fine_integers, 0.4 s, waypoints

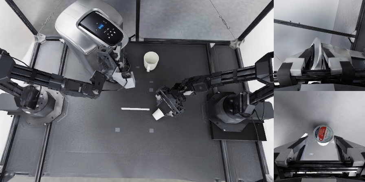R -5 -134 47, -25 32 -91, -79 -61 0, 58. L 172 65 305, 93 -34 -10, -18 -19 -97, 20. Camera -216 -1 866, 35 0 -94, 3 -100 2
-471,-13441,4671,-26081,12879,5538,5763,17199,6465,30524,-13076,14541,-15578,1967

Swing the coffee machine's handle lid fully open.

-1420,-13327,2179,-26257,12754,5507,5797,17199,6465,30524,-13062,14548,-15568,1928
